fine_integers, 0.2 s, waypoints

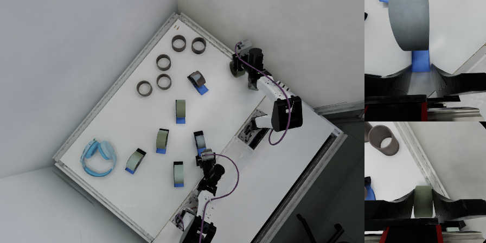R 308 -527 85, 67 -37 -65, -48 -88 0, 48. L 131 -9 25, 62 -53 -58, -65 -76 1, 54. Camera 292 -6 1184, 4 -6 -100, -78 -62 1
30770,-52712,8521,25915,-6667,11991,4792,13063,-867,2487,23778,-8704,12309,5391

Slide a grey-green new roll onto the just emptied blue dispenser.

29775,-49265,14588,26396,-7359,11065,2962,13055,-872,2494,23811,-8800,12320,3008
